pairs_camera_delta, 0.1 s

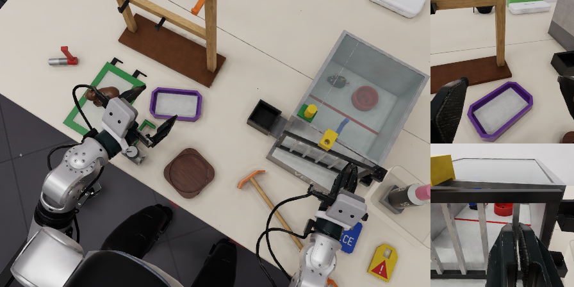R 250 46 736, 41 -89 22, 91 39 -11, 5. L -112 -74 761, 67 -63 40, 73 66 -17, 82. Camera 849, 0 -24 -97

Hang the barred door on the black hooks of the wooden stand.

R: position x=-1 y=+4 z=-13 rotation rx=+0.8 ry=-2.5 rz=-9.4 grip=-5 | L: position x=+0 y=+0 z=+0
